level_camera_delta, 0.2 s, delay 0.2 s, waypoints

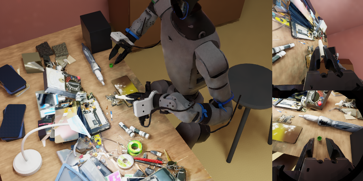R -88 953 1015, -62 59 -51, -64 0 77, 32. L -21 851 722, -85 34 40, -10 -85 51, 8. Camera 983, 0 75 66, 100 -1 0

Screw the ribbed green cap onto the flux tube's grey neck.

R497513497499500500499 L501500500499501500492
